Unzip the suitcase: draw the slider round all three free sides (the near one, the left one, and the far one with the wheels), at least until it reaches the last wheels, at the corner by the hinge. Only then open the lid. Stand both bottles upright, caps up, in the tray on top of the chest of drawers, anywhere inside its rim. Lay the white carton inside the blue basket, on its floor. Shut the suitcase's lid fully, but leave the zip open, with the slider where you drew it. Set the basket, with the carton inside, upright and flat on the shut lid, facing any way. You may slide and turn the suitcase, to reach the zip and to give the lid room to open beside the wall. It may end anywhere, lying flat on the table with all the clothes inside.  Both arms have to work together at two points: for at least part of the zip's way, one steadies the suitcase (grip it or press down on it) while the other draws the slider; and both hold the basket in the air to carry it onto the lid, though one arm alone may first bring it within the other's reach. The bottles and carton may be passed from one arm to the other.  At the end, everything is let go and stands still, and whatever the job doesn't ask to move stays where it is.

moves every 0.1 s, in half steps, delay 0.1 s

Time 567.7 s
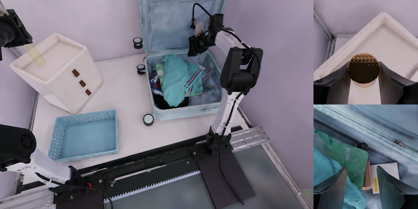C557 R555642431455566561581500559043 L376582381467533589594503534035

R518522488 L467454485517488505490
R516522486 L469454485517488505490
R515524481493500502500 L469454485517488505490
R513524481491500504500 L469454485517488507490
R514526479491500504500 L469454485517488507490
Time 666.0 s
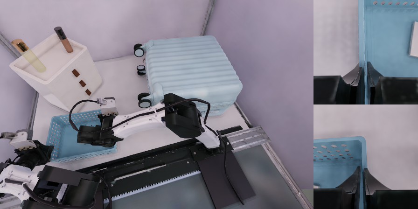C557 R449653335484540590599508514004 L385657300489551585598494517003

R515332498500498492497 L524342511511508499497
R529326502501498490497 L535340516509510496497
R537328502501498490497 L542342520509510496497
R552348508501498490497 L556358530507512498497
R563366511499498489497 L567374535506512500497
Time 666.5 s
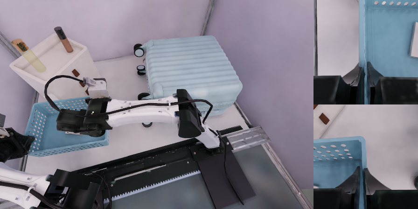C557 R449626336484540590599509513004 L385628301487550586598496518003

R578384519498500491497 L580386542504512501497
R589380522498500491497 L593384546504512501497
R596370526 L601380548506510500497
R596364526498498499496 L599380548508508500497
R589378524 L594392542511506499497
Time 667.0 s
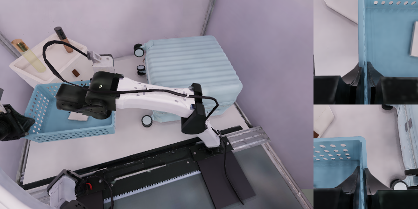C557 R463607342491541591600503509005 L396609310491552585599497512004

R581392522499496504496 L587402538511504499497
R575412520498496508496 L582416541511504499496
R572422524497496510496 L582420543512504501496
R579436530495498509496 L586432550510504501496
R582446535495498511496 L591440554510506503496
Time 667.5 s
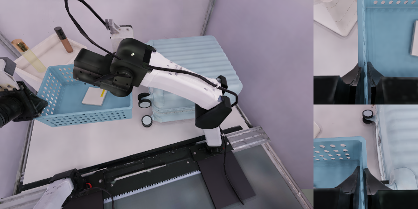C557 R480591348495540592600500506005 L414595318495551586599495509004

R598458543497498512496 L606452566510506503496
R608468552496498514496 L618462576510506503496
R622476562498498514496 L632470586512506503496
R626474570500498515496 L638472594512506503496
R626474571502496515496 L638472594514504504496
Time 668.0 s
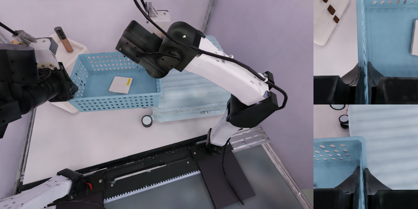C557 R506588358500543590600499500005 L438593331501554584600494502005

R621472574502494515496 L636476595513504506496
R611470574504492516496 L629476589513504506496
R604470574507492512496 L625474588512504508496
R598476572508490510496 L618478584512504509496
R593480571508488508496 L615482579512504509496
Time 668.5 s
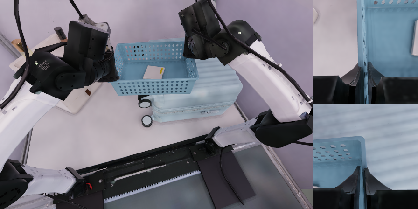C557 R537588371507546589600501492004 L467594349507554584600492496005

R581484568508486508496 L605490570512502509496
R574488564511486507496 L597492564511502511496
R559490557511486507496 L583494554511502511496
R550492551512486508497 L576496548511502511496
R538488543513486506497 L562496538511502511496
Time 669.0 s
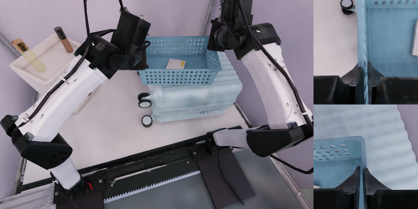C557 R560591382510548587599502488004 L489597363511555583599492492005

R528486541515486506497 L552496531511500511496
R510480534515484506497 L536492520511500511496
R498478529515484506497 L524488513511498511496
R487480519515484504497 L511494505512498509496
R481484516515486504497 L506500502512498509496
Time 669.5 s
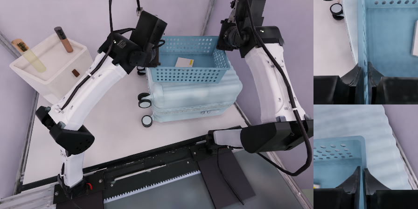C557 R569594387510549587599503487004 L498599369512554583599493491005

R480494511515486504497 L502512499510500509496
R479498507515488504497 L503518497510500509496
R481508503514488504497 L504526493508502508496
R483514502510488503497 L505534491506504510496
R482518504508488502497 L505540491502506509497
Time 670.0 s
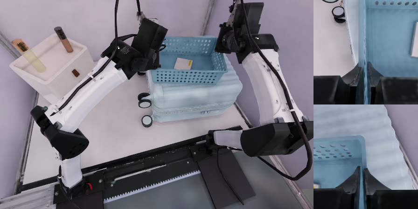C557 R569598388508545589599505488004 L497602370509550586600493493004

R482522504506488502497 L506548491499506512497
R482522504502490501497 L506548491496506514497
R482522505498490499497 L506548493494506515498
R484524506496490501537 L506548493493506517538
R484524506494490500537 L506548493491506516538
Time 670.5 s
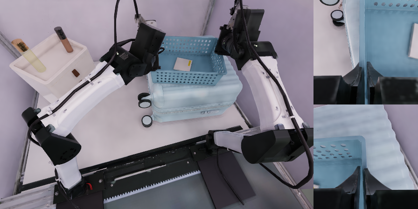C557 R569598388508541591599506489006 L497602370510546588599491493005

R484520506496490501531 L505548491491506516532
R483496502502490501500 L508548488489504511500
R484496500502490501500 L508548488489504511500
R484496500502490501500 L509546488489504509500
R484496500502490501500 L509548488489504509500
R485466496513490499500 L510516486498504508500
R484436491523490498500 L509486482508504508500
R484406489534492499500 L510456480519502507500
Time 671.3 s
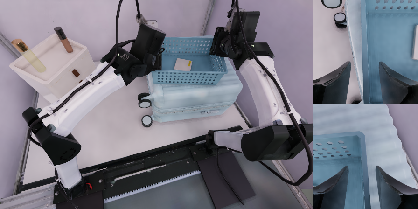C557 R569601389508543590599505489040 L497602370509545589600495492039

R483378487542492497500 L508428477528502503500
R487360480551494497500 L498406470535500501500
R489348472554496498500 L484384467540498496500
R493348436556496499500 L449374443544496491500
R494354401554496498500 L422366421547494488500
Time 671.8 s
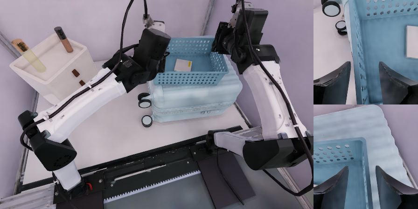C557 R568591385507531595599505491040 L500597366511537592599502488039

R494380414546496498500 L427386434539492486500
R495416443532496498500 L450396464531492484500
R496458484515498498500 L476422496523492483500
R492482508507496498500 L492468506513494491500
R490482508506494500500 L496482507508494494500
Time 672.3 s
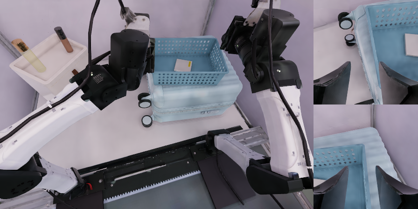C557 R568576372509512599599506491040 L491583356512522597599500488039

R490474497510494501500 L496482505508494494500
R489472495510494501500 L496484505508494494500
R489470495511494499500 L496484505508494494500
R491470495511494499500 L496484505508494494500
R489470495510494501500 L496486505506494493500
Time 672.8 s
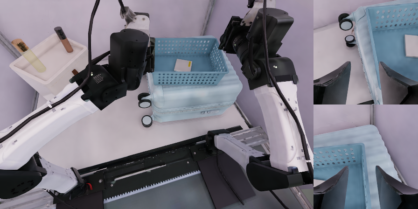C557 R568578374509514599599505490040 L491583356512521597599500488039

R491470495510494501500 L496488505505494495500
R491470494510494501500 L496488505505494495500
R491468494512494501500 L496488505505494495500
R489468493512494501500 L496488505505496495500
R491470494510494501500 L497488503505496495500
R491470495510494501500 L497488503505496495500
R491470495510494501500 L497488503505496495500
R489470495510494501500 L497488503505496495500
R491470494512494501500 L497490503505496495500
R491468494512494501500 L499490504505496495500
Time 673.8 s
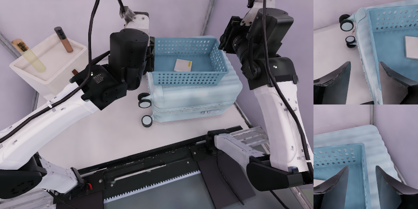C557 R568578374509514599599505490040 L491582356511520597599500489039

R489470493512494501500 L499490504505496495500
R489470495510494501500 L498492501503498497500
R489470495510494501500 L499492502
R489470495510494501500 L499494502
R489470493512494501500 L499492502
R489468493512494501500 L499492502
R491470495510494501500 L499492502
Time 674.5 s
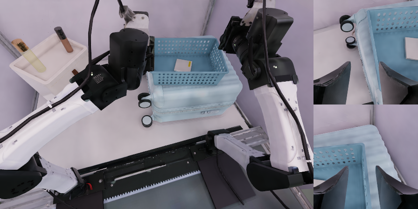C557 R568578374509514599599505490040 L491582356511519598599499489039

R493472496510494501500 L499492502
R493472496510494501500 L499492502
R493472496510494501500 L499494502
R493472496510494501500 L499492502
R493472496510494501500 L498492501
R493472496510494501500 L499492502
R495474496510496501500 L499492502
R497476497508498500500 L499492502
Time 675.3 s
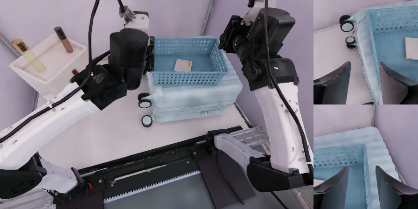C557 R567577374507512599600505492040 L491582356511519597599499489039

done
